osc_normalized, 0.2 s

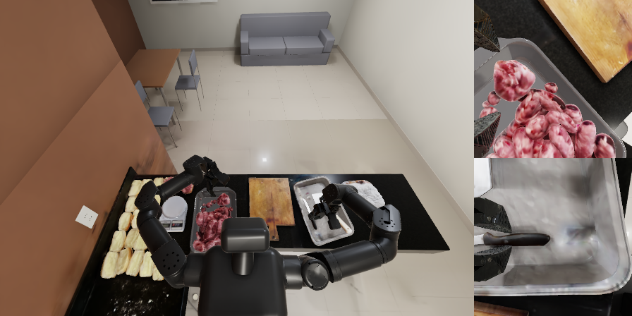R 341 -433 18, 0 10 -100, -12 99 10, 20. L 459 137 132, -17 -20 -97, -77 64 0, 82. Camera -96 -4 1180, 62 3 -79, 2 -100 -3

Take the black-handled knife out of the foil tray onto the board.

[0.004, 0.024, 0.084, 0.002, 0.001, 0.004, 1.00, 0.000, 0.000, 0.000, 0.000, 0.000, 0.000, -0.75]
